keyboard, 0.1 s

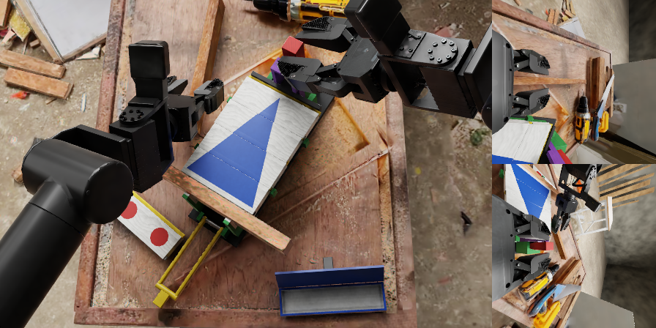R -46 690 413, -74 45 50, 55 0 83, 33. L -219 797 428, 12 67 73, 99 0 -15, 35. Camera 849, -16 93 33, 99 17 0

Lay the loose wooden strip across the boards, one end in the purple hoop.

R> r1 w1 z7 L> d1 f1 w1
